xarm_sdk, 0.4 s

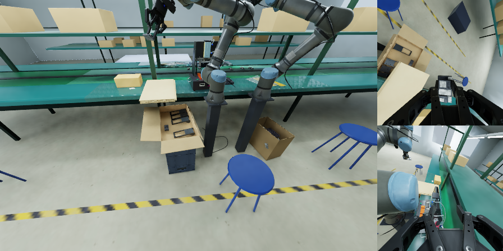R 313 25 1328, 26 82 -51, 94 -10 33, 62. L -10 668 1212, -31 47 -83, -44 70 56, 35. Camera -926 608 1254, 77 -13 -63, -17 -99 0
right.set_servo_cartesian([313.1, 24.6, 1328.1, 147.1, -52.3, 111.3])
right.set_gripper_position(605)
left.set_servo_cartesian([-9.7, 668.2, 1211.7, 145.9, -0.6, -147.8])
left.set_gripper_position(341)

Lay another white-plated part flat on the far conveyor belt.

right.set_servo_cartesian([313.1, 24.5, 1328.0, 147.0, -52.4, 111.4])
left.set_servo_cartesian([84.2, 654.4, 1224.2, 148.8, -2.6, -161.4])
left.set_gripper_position(0)
